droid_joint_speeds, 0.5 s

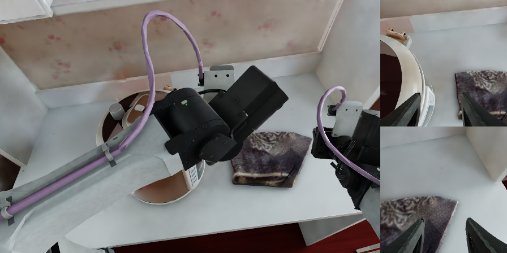R joints -15 65 37 -9 -8 -6, 341 -294 181, 81 -6 -58, -8 -100 0, 41. L joints -55 91 93 -59 -41 -44, 307 -16 308, 77 4 -64, 4 -100 -1, 40. Camera -1 -14 691, 58 11 -81, 6 -99 -9

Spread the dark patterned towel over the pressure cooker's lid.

[0.02, 0.23, -0.12, 0.33, 0.03, 0.02, 0.55, -0.01, 0.23, -0.26, 0.42, -0.02, -0.08, 0.55]
